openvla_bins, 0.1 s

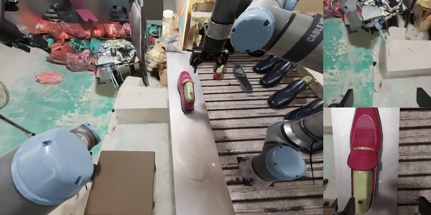R 195 -163 602, 0 56 83, 100 -2 1, 88. L -510 -238 554, 1 8 100, 100 5 -1, 88. Camera 1024, 0 -56 -83

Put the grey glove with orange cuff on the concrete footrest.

128 128 128 128 128 128 255 145 121 140 130 136 137 255
